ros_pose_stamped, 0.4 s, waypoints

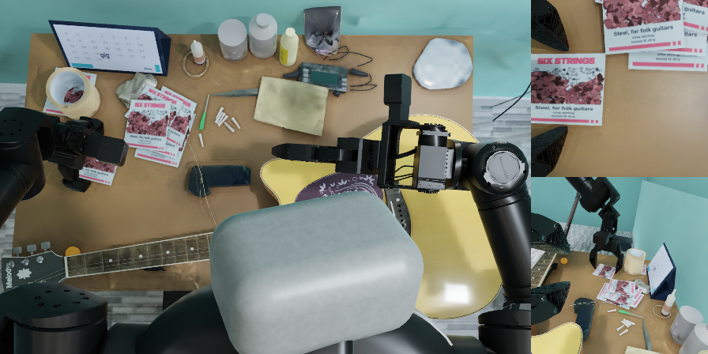R 313 8 272, 13 84 -52, 14 -54 -83, 36. L 337 401 -5, -2 -10 -99, -98 19 0, 92. Camera 99 31 1308, 16 1 -99, 4 -100 0
right_pose: {position: {x: 0.3134, y: 0.0082, z: 0.2722}, orientation: {x: -0.871, y: -0.028, z: -0.091, w: 0.481}}
right_gripper: {position: 0.0356}
left_pose: {position: {x: 0.3368, y: 0.4006, z: -0.0045}, orientation: {x: 0.637, y: -0.769, z: 0.035, w: 0.039}}
left_gripper: {position: 0.0919}

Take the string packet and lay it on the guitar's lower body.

right_pose: {position: {x: 0.3134, y: 0.0082, z: 0.2720}, orientation: {x: -0.872, y: -0.028, z: -0.091, w: 0.481}}
right_gripper: {position: 0.0359}
left_pose: {position: {x: 0.3369, y: 0.4008, z: -0.0028}, orientation: {x: 0.637, y: -0.769, z: 0.036, w: 0.037}}
left_gripper: {position: 0.0792}
